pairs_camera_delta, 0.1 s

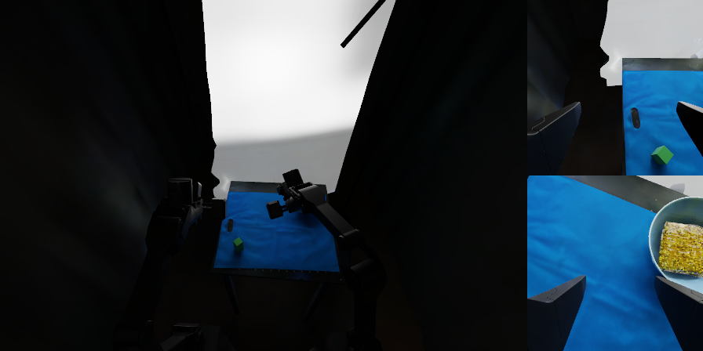R 93 128 904, -18 26 95, 94 -24 24, 65. L -202 87 731, 3 -14 99, 100 2 -2, 86. Camera 871, 0 -70 -72

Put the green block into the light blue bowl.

R: position x=-44 y=+35 z=-33 rotation rx=+1.4 ry=-3.9 rz=-3.2 grip=-6 | L: position x=+0 y=+0 z=+0 rotation rx=+0.1 ry=+0.0 rz=+0.0
